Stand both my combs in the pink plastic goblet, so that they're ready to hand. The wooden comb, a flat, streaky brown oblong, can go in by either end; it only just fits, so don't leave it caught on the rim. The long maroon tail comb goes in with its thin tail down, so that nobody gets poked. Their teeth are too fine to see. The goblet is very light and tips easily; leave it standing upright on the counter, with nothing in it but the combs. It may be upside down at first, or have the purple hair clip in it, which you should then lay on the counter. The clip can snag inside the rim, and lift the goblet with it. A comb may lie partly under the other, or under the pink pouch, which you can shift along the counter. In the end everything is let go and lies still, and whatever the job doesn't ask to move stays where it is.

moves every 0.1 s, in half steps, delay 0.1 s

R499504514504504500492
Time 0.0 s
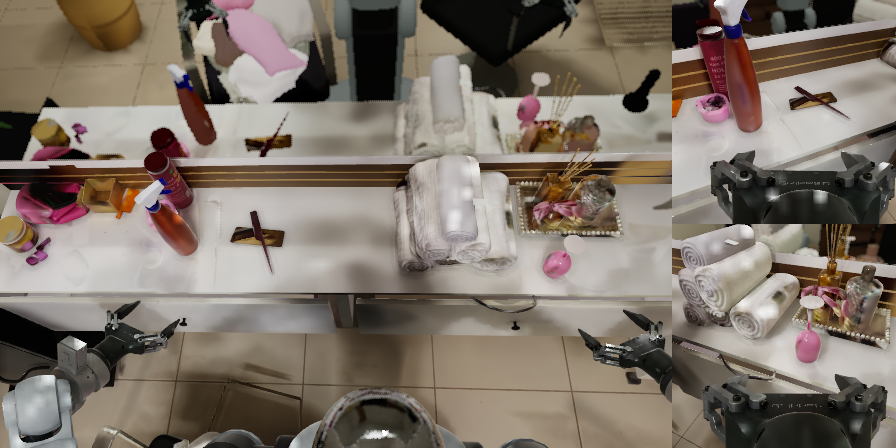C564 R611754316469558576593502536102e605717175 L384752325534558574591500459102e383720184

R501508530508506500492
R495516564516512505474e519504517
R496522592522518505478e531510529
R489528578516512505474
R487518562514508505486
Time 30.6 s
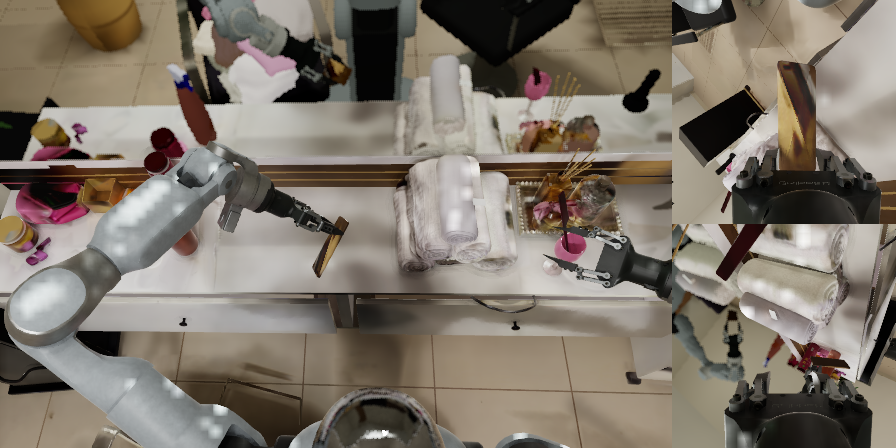C564 R574710337420531551473557422051e633716214 L484739360579560490456568559045e378664293

R422484457534468490505 L590454452454466458490e498488490
R422484457534468490505 L592454450452470458490
R422484457532468489500 L594456446450476458490
R422482457534468490500 L594456448446484458490
R422482457534468490500 L594458446442490457490
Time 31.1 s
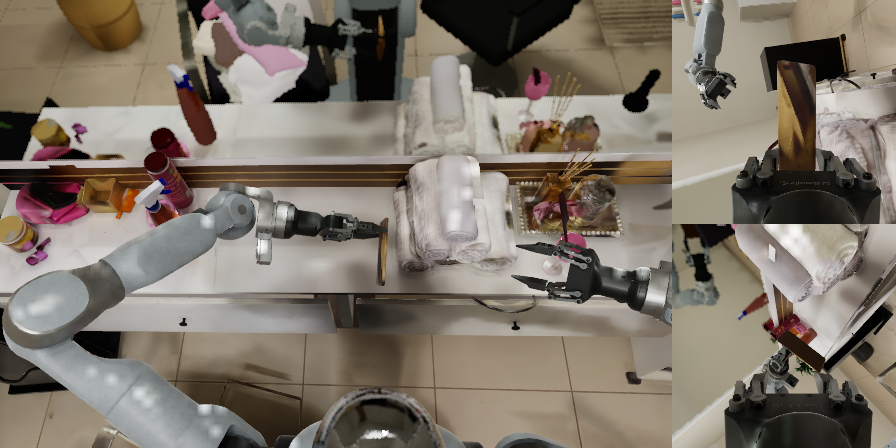C564 R556705326410526536499581441056e633717215 L508725350598520496481598511045e380665295

R422484457532468491505 L598452448442496455490
R422484457532470491505 L596450446444500453490
R441490467524478493500 L576462457456500464490
R459492476516484495500 L556474466467500475490
R478496489508492496500 L529484483483500485490
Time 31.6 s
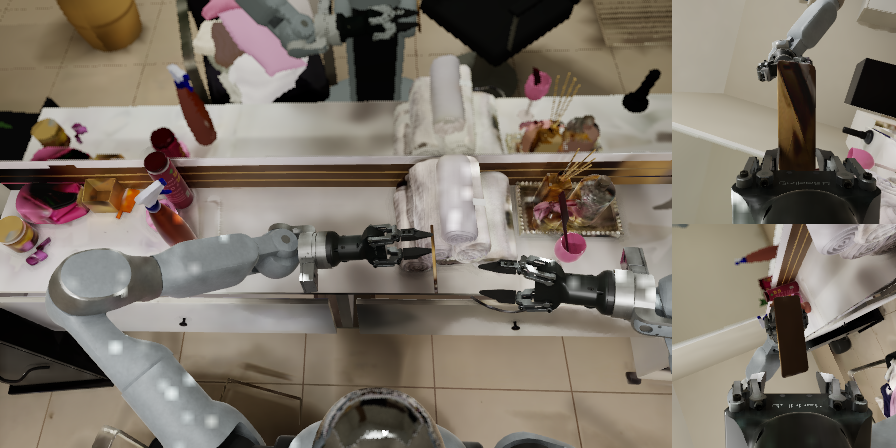C564 R541702318406525523516592464061e634715219 L528713340599483499515594468045e387670306

R490498494 L513498489494502496490e500516508
R496500498 Le494510500
hold
hold
hold
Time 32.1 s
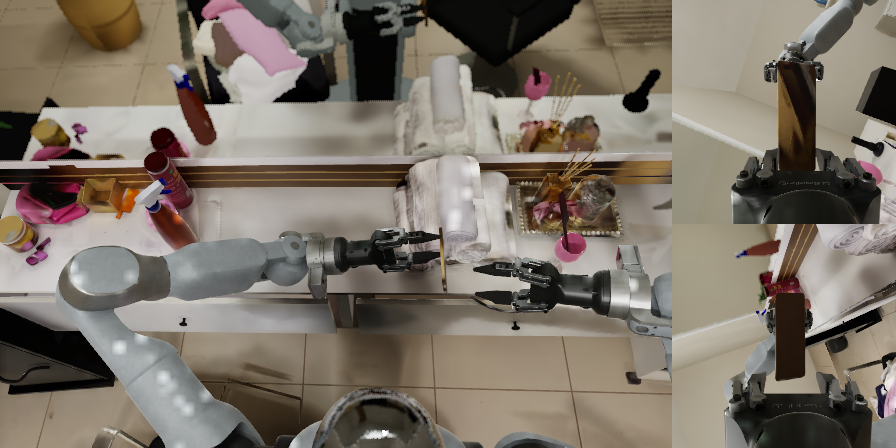C564 R540702318406526522517592465061e635714220 L530713339598482498517592465045e388672308

R488502499
R478504501
R454512504498498500500
R438518507
R438520503
R450518502
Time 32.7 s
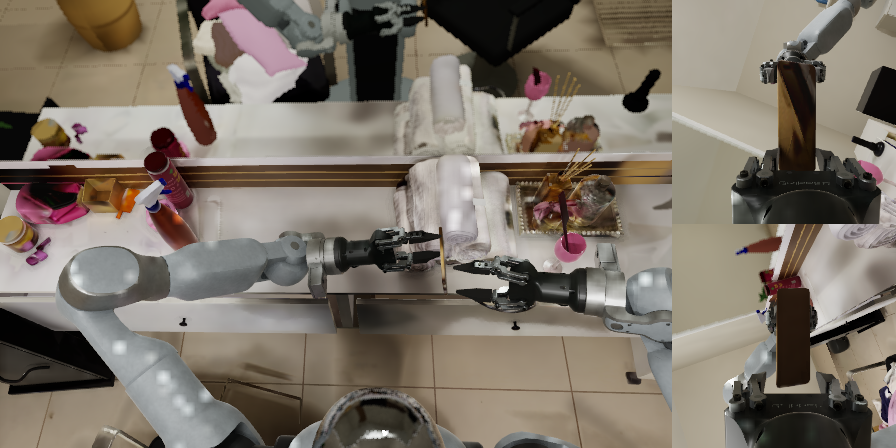C564 R531703319406525522517592465061e636712223 L530712339598482498517592465045e388672308

R468512503
R480508501
R492506502500498502460
R496504500500498502460
R500504500498500500460
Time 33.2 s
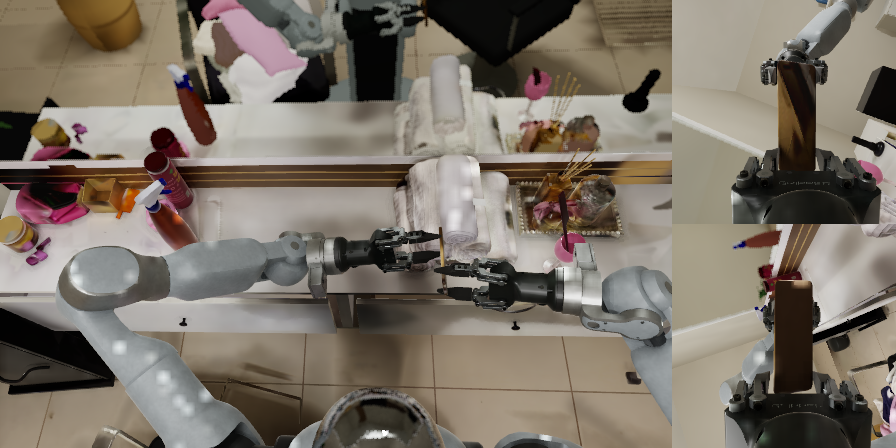C564 R525705320405525520517592466045e637709227 L530712339598481498517592465045e388672308

R500500500498500500460
R500500500498500500460
R500500500498500500460
hold
hold
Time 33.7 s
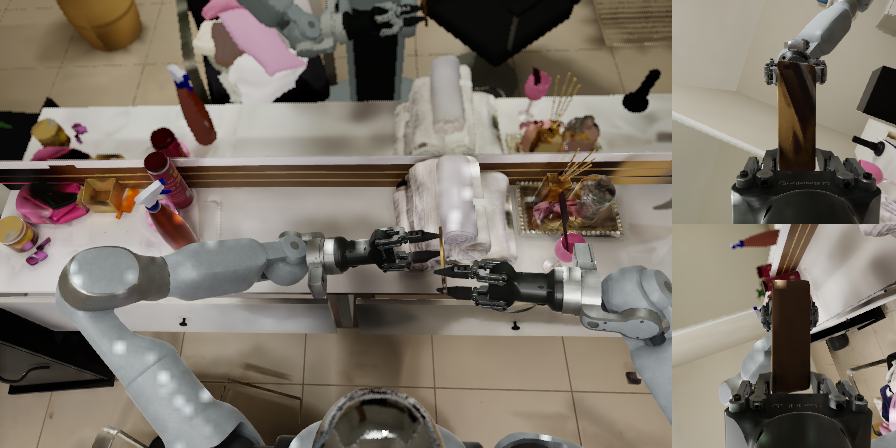C564 R525705320405525520517592465045e637709227 L530712339598481498517592465045e388672308

hold
hold
L500500500500500500518
L500500500500500500518
L500500500500500500516
L500500500500500500505
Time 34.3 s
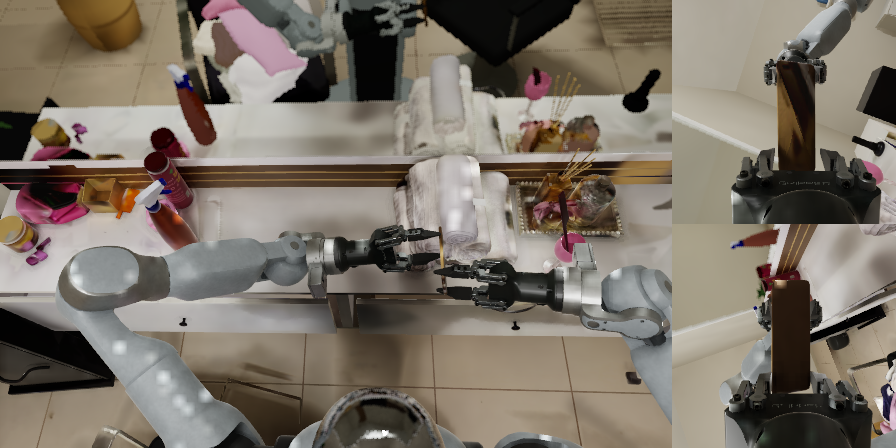C564 R525705320405525520517592465045e637709226 L530712339598481498517592465060e387673308

hold
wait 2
R524494499500502502490 L486502501
R548488496498504502490 L474504501
R581476520482518509490 L446508498496496500500
R600470542467528515490 L430510491494494500500
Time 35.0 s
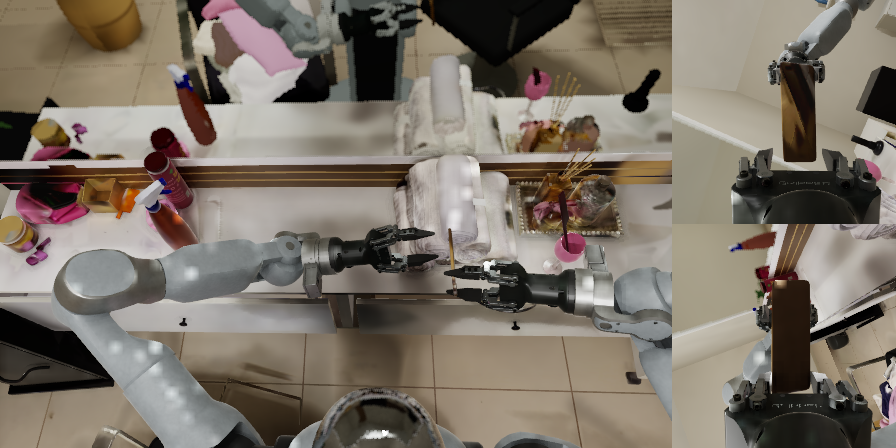C564 R533704320406524522513590458045e636712223 L525713339598481499517592465061e382674302

R612472555461536516490 L425506469480484499500
R612474557459538518490 L430498449468476499500e401534382
R610478555459536520490 L435490425460472496500e393556345
R610486555459536520490 L437484421456470494500
R610500555459536522490 L457482430466480495500
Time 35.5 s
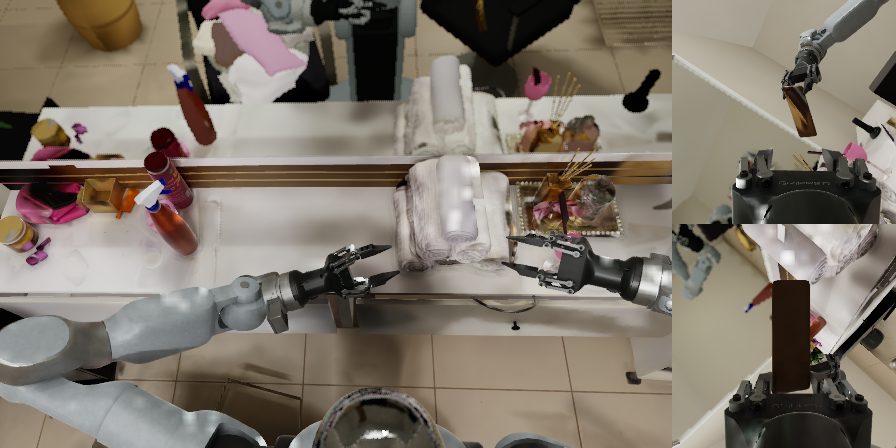C564 R559699333412522542482567428045e634715217 L505715330595486528528580447061e362685275

R610508553461534524490 L474482445478488493500
R610524553461534526490 L487488475490492496500
R608534553463534528490 L499488488
R608548553465534528490 L502494496
R608556551465534530490
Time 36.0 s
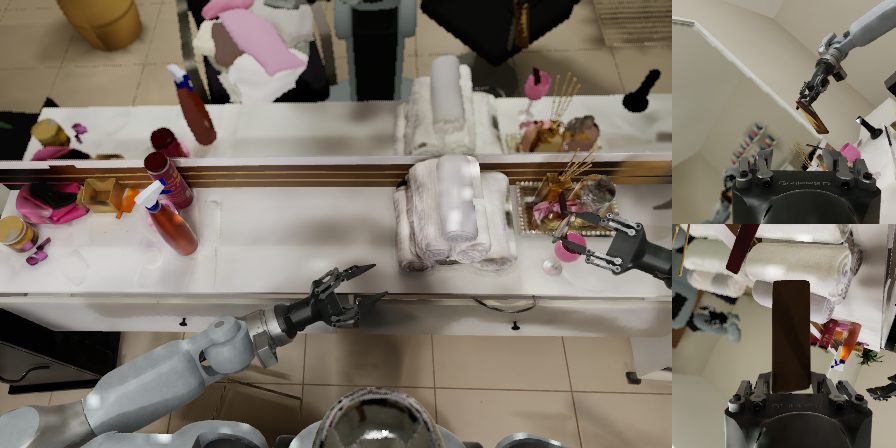C564 R585705346422520559448532421045e633715215 L502713323593486535533574441061e354704250

R608560551465534530490
R606562551465534530490
R564554543475524521490
R522548535488512509490
R499526518496504504490
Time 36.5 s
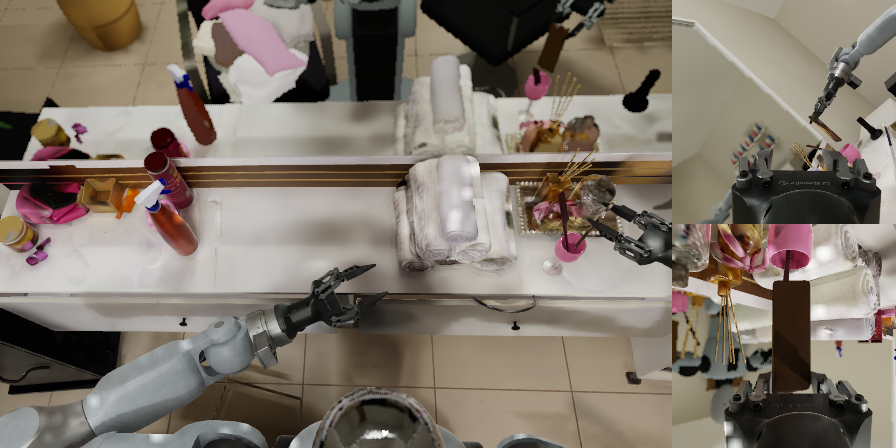C564 R604718358433521571427501431045e634713215 L502712323593486535533574441061e354704250

R500510506
hold
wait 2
R500508500
R500516498
R500526498
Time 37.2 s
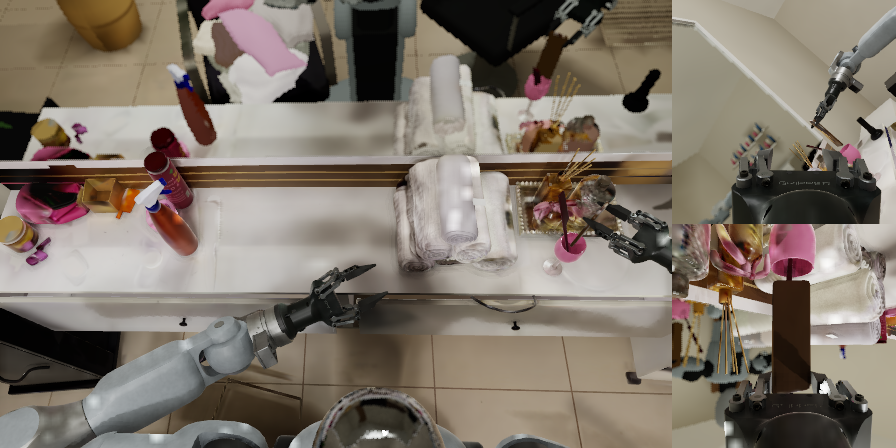C564 R604720358433521572427501432045e634712216 L502712323593486535533574441061e354704250

R502528498
R502532498
R504536498
R504540498
R504540498
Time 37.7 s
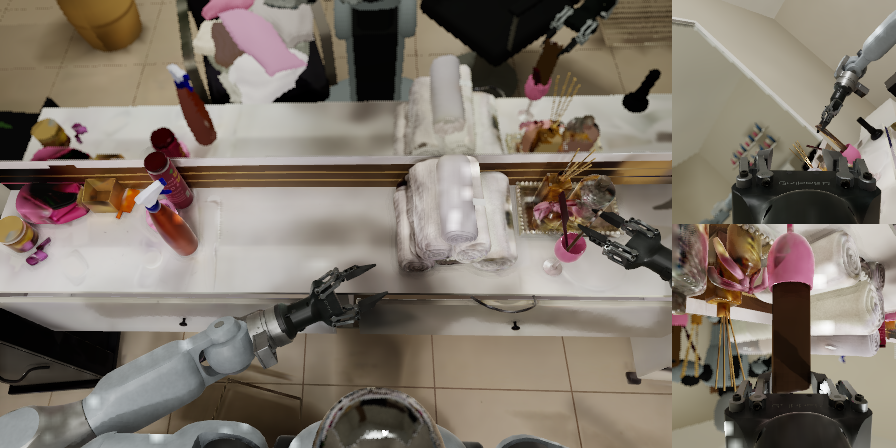C564 R604728358433520572427501432045e634712216 L502712323593486535533574441061e354704250

R504536500
R504532500
R502522500
R500514500
R500506500
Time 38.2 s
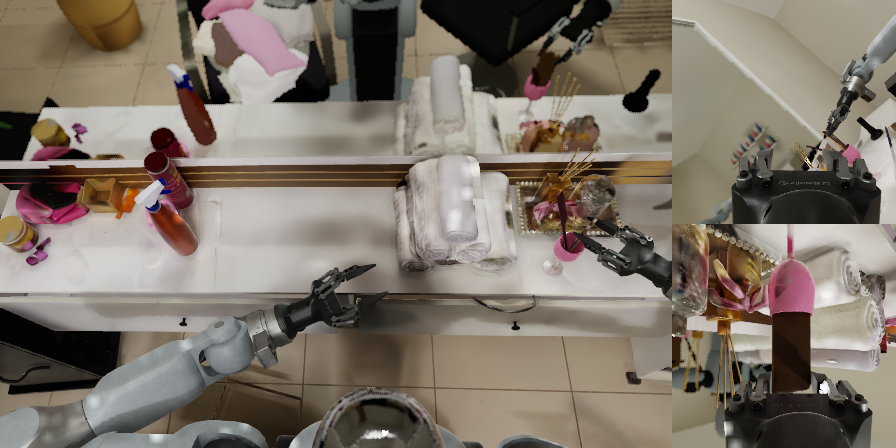C564 R604734358433520572427500432045e634712215 L502712323593486535533574441061e354704250

R502504500
hold
hold
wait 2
R498502504498498496490
R496502504496498494490
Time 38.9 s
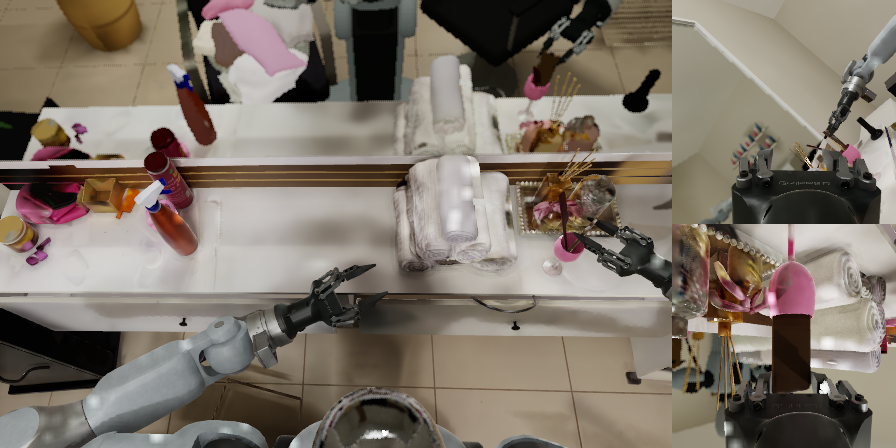C564 R605735358433521572427501432045e634711216 L502712323593486535533574441061e354704250

R492502508490500492490
R487504511487500487490
R481506513483500483490
R481506515483500483490
R485504511487498487490
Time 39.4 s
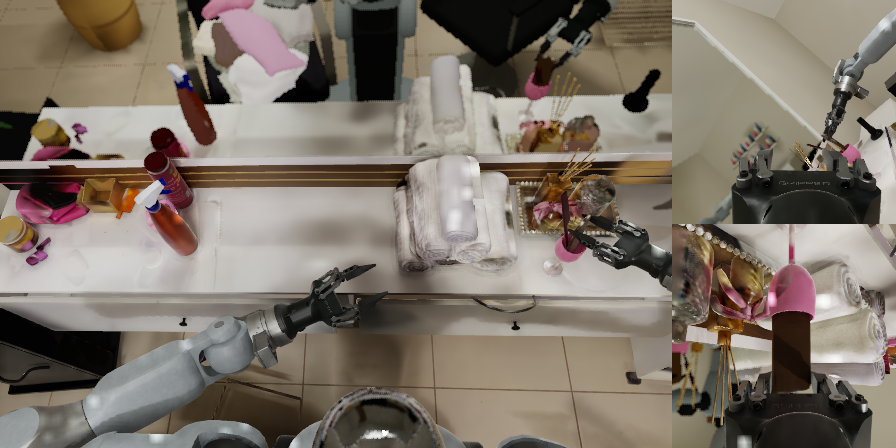C564 R602736361437537568427501432045e635710219 L502712323593486535533574441061e354704250

R490504508490498492490
R494502502494500496490
hold
hold
hold
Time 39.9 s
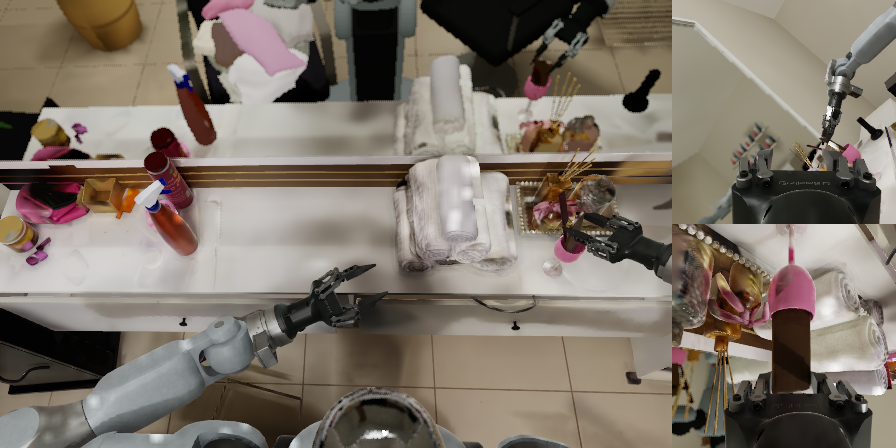C564 R601736362438543566427500432045e636709222 L502712323593486535533574441061e354704250

hold
R500500500500500500518
R500500500500500500518
R500500500500500500516
R500500500500500500505
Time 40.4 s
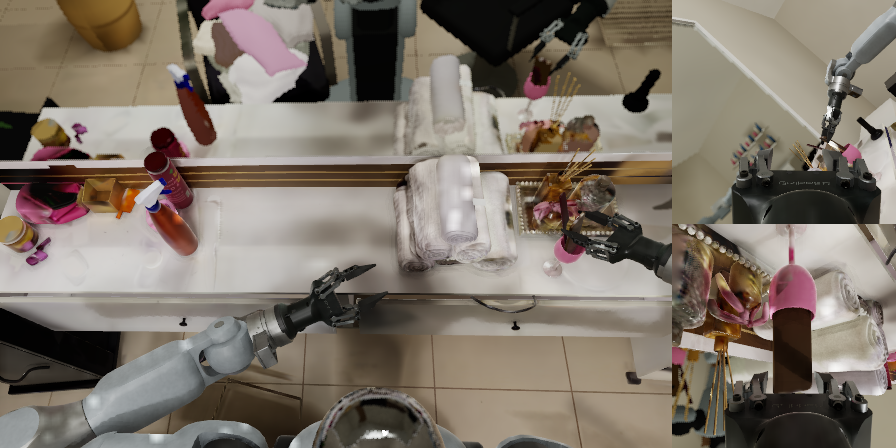C564 R601736362438543566427500432061e636709222 L502712323593486535533574441061e354704250

hold
hold
hold
R508494492
R515488485
R533474467
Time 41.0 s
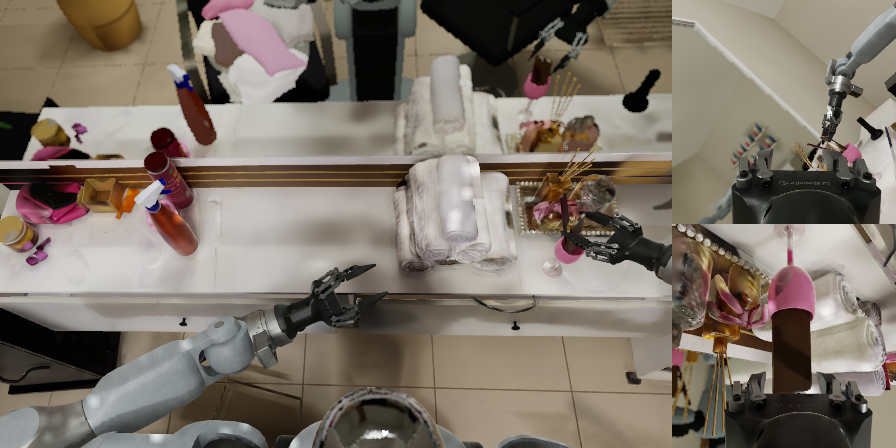C564 R601736360438543565427500431062e635710220 L502712323593486535533574441061e354704250

R548466454
R564462445
R571462437
R560470449
R546478464
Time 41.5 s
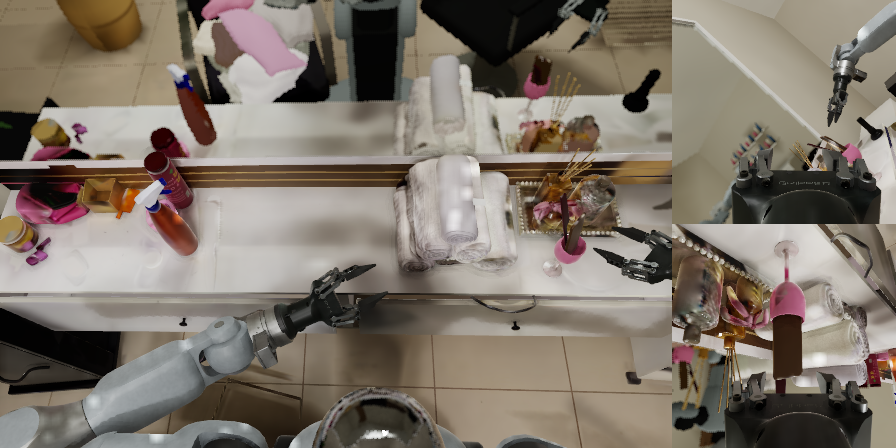C564 R615729346438543566427500431062e633713213 L502712323593486535533574441061e354704250

R521488483
R510492494
hold
hold
hold
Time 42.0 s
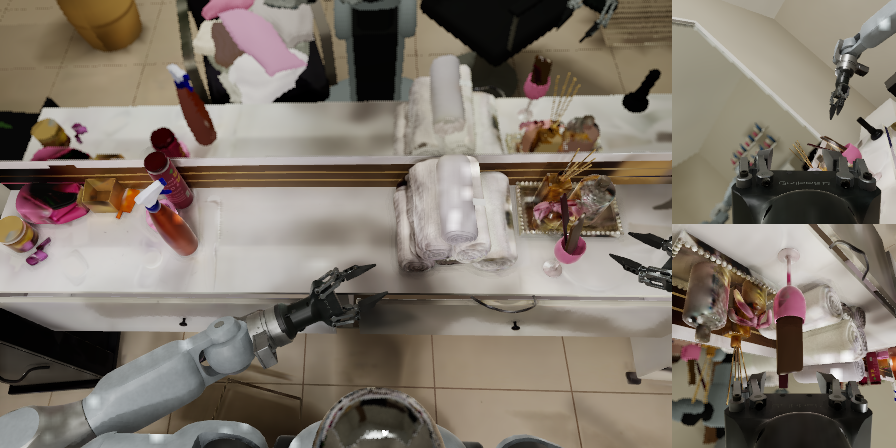C564 R617728344438543566427500432062e632714211 L502712323593486535533574441061e354704250

hold
hold
hold
hold
hold
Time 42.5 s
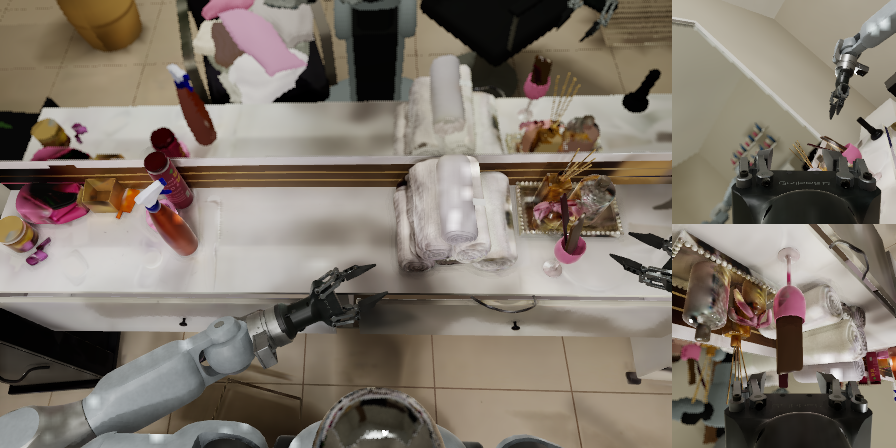C564 R617727344438543566427500432062e632714211 L502712323593486535533574441061e354704250

hold
hold
hold
hold
hold
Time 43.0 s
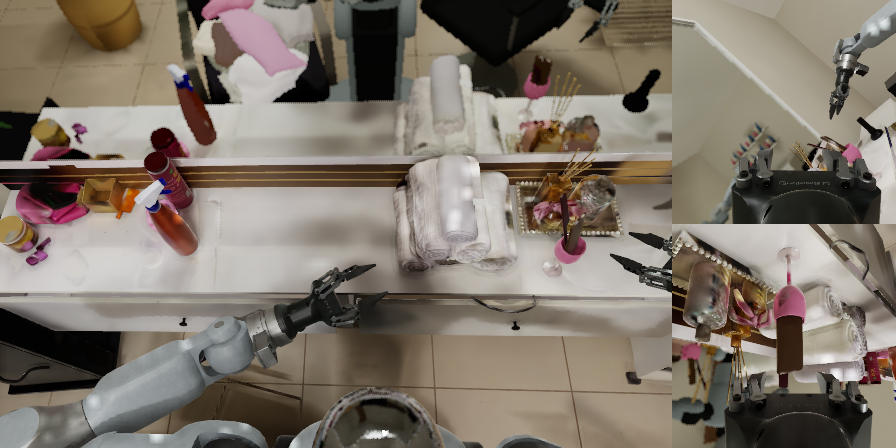C564 R617727344438543566427500432062e632714211 L502712323593486535533574441061e354704250

done
